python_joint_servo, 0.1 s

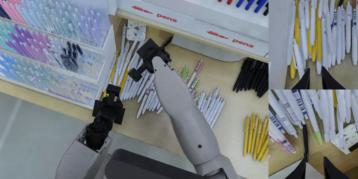R joints -21 -5 44 94 85 17 82, 550 122 77, 40 16 -90, 38 87 32, 28. L joints -36 8 -8 -130 14 47 -19, 359 194 49, 71 3 -70, 3 -100 -1, 18. Camera 154 53 1193, 22 7 -97, 32 -95 0
right.servo_j([-0.369, -0.083, 0.773, 1.636, 1.490, 0.299, 1.424])
right.gripper.move(0.028)
left.servo_j([-0.623, 0.145, -0.143, -2.274, 0.245, 0.820, -0.324])
left.gripper.move(0.018)

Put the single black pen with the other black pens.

right.servo_j([-0.365, -0.087, 0.768, 1.632, 1.484, 0.301, 1.431])
left.servo_j([-0.623, 0.141, -0.146, -2.274, 0.251, 0.820, -0.325])
